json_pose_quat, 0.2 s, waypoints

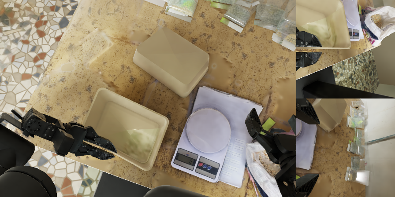R 390 -188 209, 79 25 -55, 22 -97 -13, 108. L 129 192 82, -2 -83 -56, -98 12 -15, 13. Camera 149 78 845, 23 9 -97, 36 -93 0
{"right": {"position": [0.390, -0.188, 0.209], "rotation": [0.108, -0.879, -0.068, -0.460], "gripper": 0.108}, "left": {"position": [0.129, 0.192, 0.082], "rotation": [0.304, 0.558, -0.686, 0.355], "gripper": 0.013}}

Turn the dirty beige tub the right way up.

{"right": {"position": [0.410, -0.162, 0.192], "rotation": [0.156, -0.873, -0.067, -0.456]}, "left": {"position": [0.128, 0.193, 0.084], "gripper": 0.027}}
